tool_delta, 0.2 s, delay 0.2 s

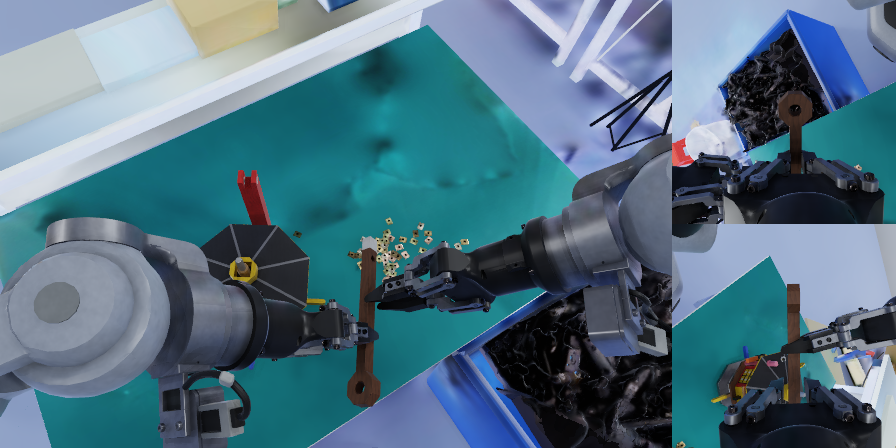R 48 500 157, -76 65 -2, -65 -75 13, 23. L 35 510 121, 64 76 13, -76 65 -1, 12. Camera 906, 0 89 45, 100 0 0

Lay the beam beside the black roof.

R499502454499499500501 L500500500500500500488
